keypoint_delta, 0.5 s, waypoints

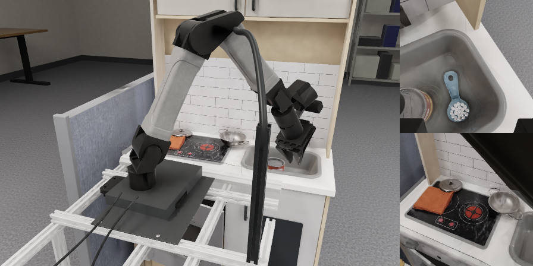R 278 446 847, 47 79 38, 68 -5 -73, 26. Camera 554, 0 39 92, 100 0 0

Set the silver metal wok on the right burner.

R372488523484494517506483531
